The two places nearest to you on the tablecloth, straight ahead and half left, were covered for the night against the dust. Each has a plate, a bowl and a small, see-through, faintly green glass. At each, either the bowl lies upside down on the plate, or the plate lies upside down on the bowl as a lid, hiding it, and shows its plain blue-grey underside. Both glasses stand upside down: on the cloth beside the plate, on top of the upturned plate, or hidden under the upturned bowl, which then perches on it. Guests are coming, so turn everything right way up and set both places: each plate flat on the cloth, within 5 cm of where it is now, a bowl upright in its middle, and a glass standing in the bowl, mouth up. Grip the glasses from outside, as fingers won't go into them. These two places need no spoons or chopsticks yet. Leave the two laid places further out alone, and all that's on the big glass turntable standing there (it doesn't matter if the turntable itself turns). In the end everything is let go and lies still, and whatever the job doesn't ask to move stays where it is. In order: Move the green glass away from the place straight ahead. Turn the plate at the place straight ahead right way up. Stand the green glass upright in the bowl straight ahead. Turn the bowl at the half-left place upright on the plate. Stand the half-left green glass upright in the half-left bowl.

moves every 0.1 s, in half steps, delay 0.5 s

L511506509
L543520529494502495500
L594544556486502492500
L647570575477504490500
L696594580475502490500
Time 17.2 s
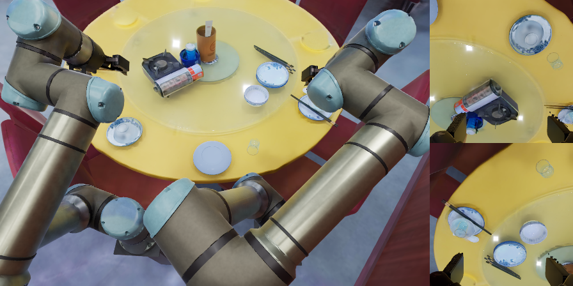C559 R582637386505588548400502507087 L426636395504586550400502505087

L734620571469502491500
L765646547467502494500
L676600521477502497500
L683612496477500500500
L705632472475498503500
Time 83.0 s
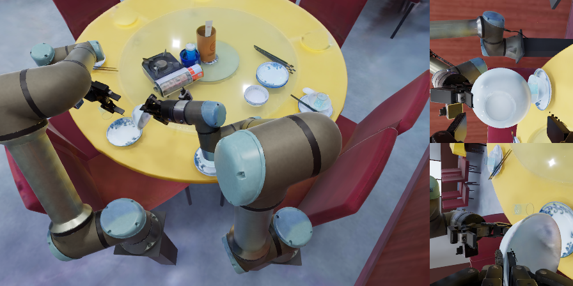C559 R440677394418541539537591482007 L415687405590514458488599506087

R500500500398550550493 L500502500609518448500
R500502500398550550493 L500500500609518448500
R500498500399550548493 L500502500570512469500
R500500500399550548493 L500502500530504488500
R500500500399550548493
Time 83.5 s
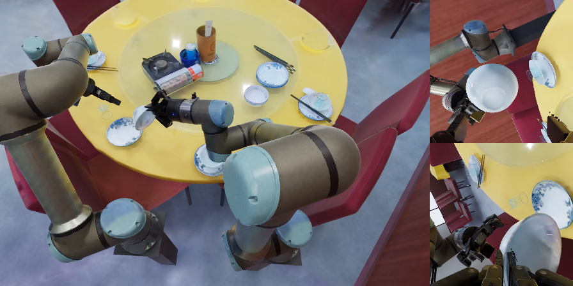C559 R444674392418541540504573432007 L412684407590514458515580558087

R500498500398552550493
R500498500398552550493
R500498500398552550493
R500498500399550548493
R498498499399550548493
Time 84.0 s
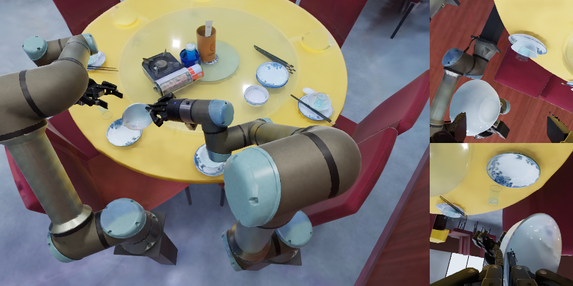C559 R444674392418541539455496411007 L412685407590514458534540585087

R498498499399550548493
R500496500399552548493
R500496500437532532493
R500496500475514513493
hold
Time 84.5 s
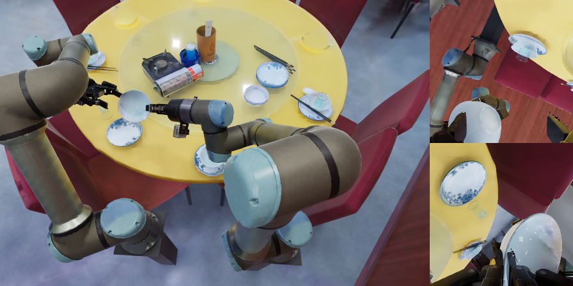C559 R444675392418542539446422469007 L412685407590514458534540585087

hold
hold
hold
L491508505504502501500
L467532520515504507500
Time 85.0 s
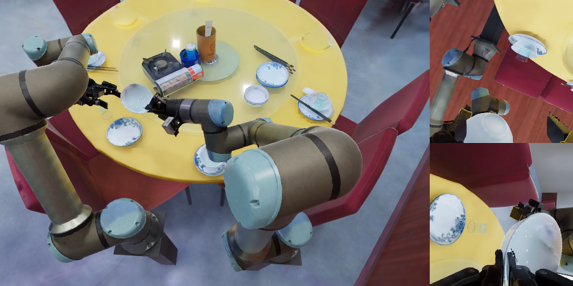C559 R444674392418541539463409518007 L412685407590514458534540585087

L434566542532510515500
L400600566546514523500
L372618585554518532500
L352626598556516536500
L346620603553516539500
L352604598547512537500
L375580582538510532500
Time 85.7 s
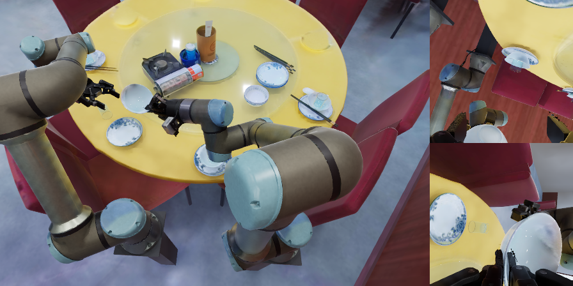C559 R444674392418541540463409518007 L402694413586528457535528589087

L415550553524506521500
L460524525510504510500
L491508505
hold
hold
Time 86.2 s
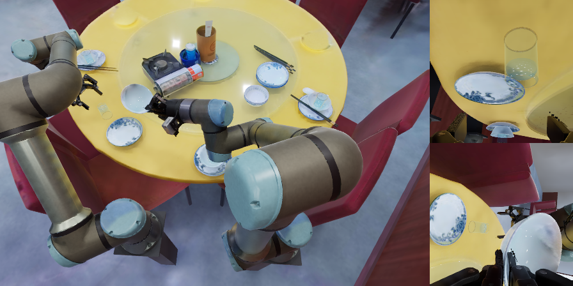C559 R444674392418541540463409518007 L370719435568566468541502591087

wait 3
L509510502500500500493
L516516502500500500493
L522520502500500500493
L522516502
L521516499
L522516497
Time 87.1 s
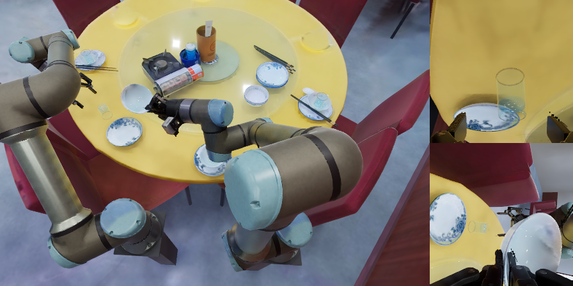C559 R444674392418541540463409518007 L365722438564571470543500590087

L521516496
L521516496
L519518495
L519516492
L515512494
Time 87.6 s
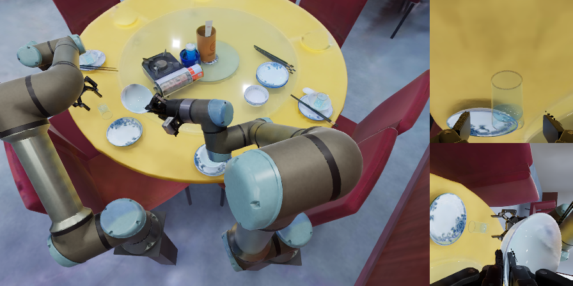C559 R444674392418541540463409518007 L370727438564571469543500590080

L511506496
L506502499
L504500501
L502498501500500500460
L502498501500500500460
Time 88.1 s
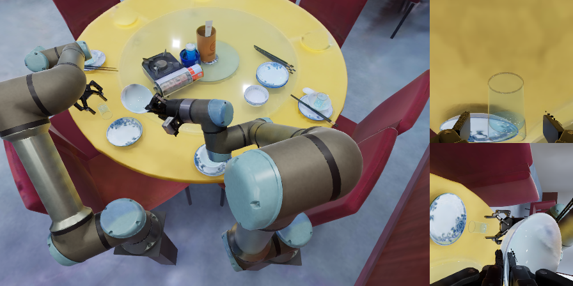C559 R444674392418541540463409518007 L374732436564571469543501590080

L500496500500500500460
L502498501500500500460
L500498500500500500460
L500498500501500498460
L500488500501498498460
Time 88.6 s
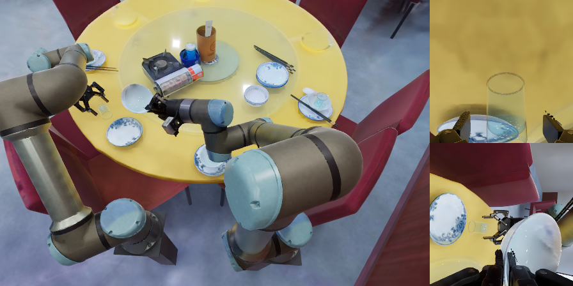C559 R444674392418541540463409518006 L375733436564570469543501590064

L500478500500498500460
L498448483
L494424465
L494408452
L491410450
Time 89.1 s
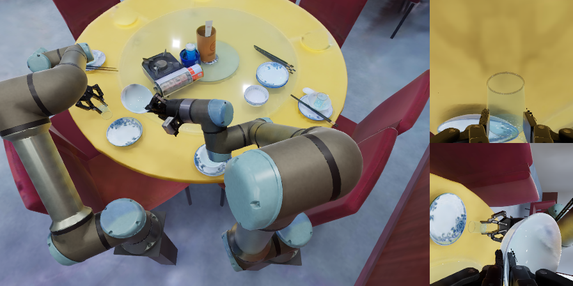C559 R444674392418541540463409518006 L375732436564570469543500590040

L493410451
L491410453
L496440469473470515490
L497472488443438527490
L498496499422412538490
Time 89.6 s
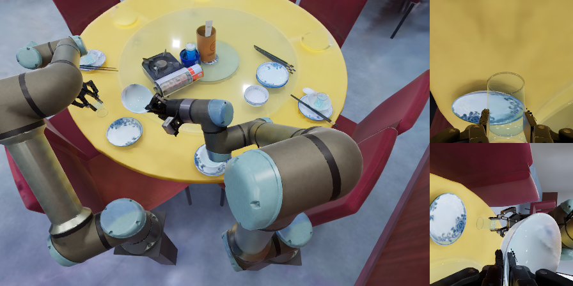C559 R444674392418541540463409518006 L375718429564570469542501591040

L500498500420412537490
L500500500422412538490
L500496500423412536490
L499498502422412538490
L498496499420412537490
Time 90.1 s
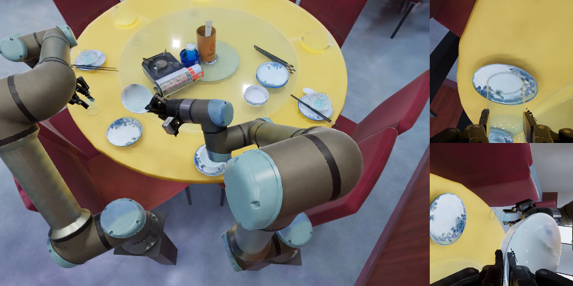C559 R444674392418541540463409518006 L374706423564570469511531594040

L500496500420412537490
L500496500423412536490
L499498502422412538490
L498496499422414538490
L500496500420414537490
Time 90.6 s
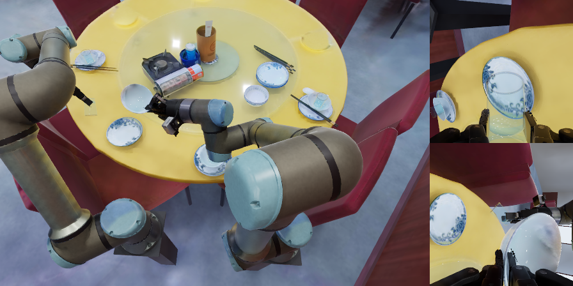C559 R444674392418541540463409518006 L374707423564571470443570542040

L500496500422414535490
L499496502422412538490
L499498502422412538490
L499498502450444525490
L500496500480476510490
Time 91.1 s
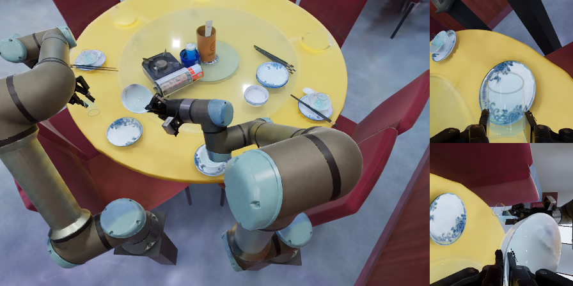C559 R444674392418541540463409518006 L374707423564571469425547453040

L500496500
hold
hold
L500496500
L500496500
